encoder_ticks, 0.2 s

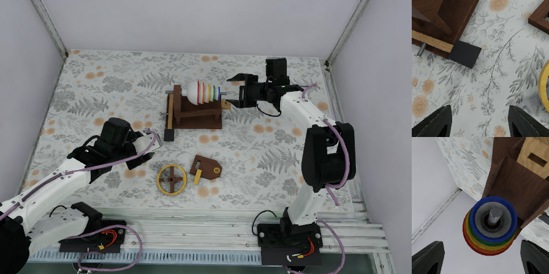R joints 10 101 73 -16 -41 100, 436 -113 180, 42 75 -52, -77 -1 -64, 61. L joints -28 57 32 -22 8 37, 245 146 119, 53 -45 -72, -83 -45 -33, 46. Camera -188 -18 956, 49 -2 -87, 1 -100 3
2164,3196,2884,1867,1581,3184,61,1724,2696,2417,1803,2145,2469,46

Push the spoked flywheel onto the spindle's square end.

2155,3176,2859,1847,1588,3169,61,1856,2571,2337,1593,2427,2799,32
